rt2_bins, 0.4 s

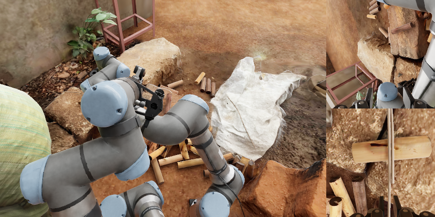R 614 275 212, -1 -2 -100, 98 -22 0, 17. L 316 91 628, 73 -10 -68, -59 40 -70, 46. Camera -103 31 1100, 57 -4 -82, -3 -100 3

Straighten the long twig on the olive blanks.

0 129 128 120 128 128 128 208 128 128 128 128 128 128 119
